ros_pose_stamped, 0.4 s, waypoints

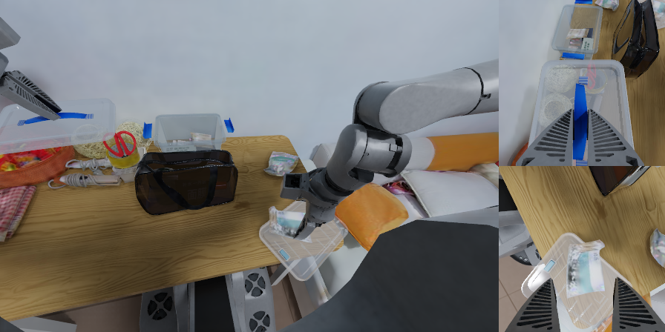R 118 -264 121, 17 -7 -98, 92 -35 19, 105. L 446 374 269, 12 -38 -92, -98 -19 -5, 23. Base. Head -15 49. Camera -115 9 633, 64 -24 -73, -21 -97 14
right_pose: {position: {x: 0.1180, y: -0.2639, z: 0.1206}, orientation: {x: 0.821, y: 0.564, z: 0.053, w: 0.077}}
right_gripper: {position: 0.1051}
left_pose: {position: {x: 0.4458, y: 0.3743, z: 0.2688}, orientation: {x: 0.754, y: -0.625, z: 0.169, w: 0.108}}
left_gripper: {position: 0.0235}
base: {forward: 0.0000, left: 0.0000, turn_left: 0.000}
head: {pan: -0.259, tilt: 0.852}

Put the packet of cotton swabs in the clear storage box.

right_pose: {position: {x: 0.1231, y: -0.2627, z: 0.1038}, orientation: {x: 0.820, y: 0.565, z: 0.056, w: 0.077}}
right_gripper: {position: 0.1068}
left_gripper: {position: 0.0192}
head: {pan: -0.259, tilt: 0.850}
